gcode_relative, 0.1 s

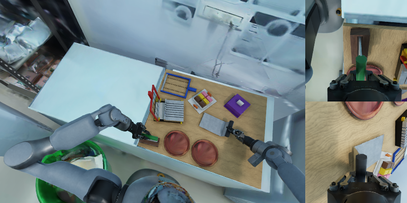R 508 -289 78, 51 56 -65, 12 70 70, 24. L 298 142 119, 4 -64 -76, 100 7 0, 22. Camera 104 57 1068, 39 14 -91, 33 -95 0

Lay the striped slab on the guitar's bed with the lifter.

T1 G91 G1 X0.5 Y0.3 Z2.4 A0.0 B-0.2 C0.0 S0.4
T2 G91 G1 X-0.1 Y-0.1 Z3.6 A0.0 B0.0 C0.0 S0.0
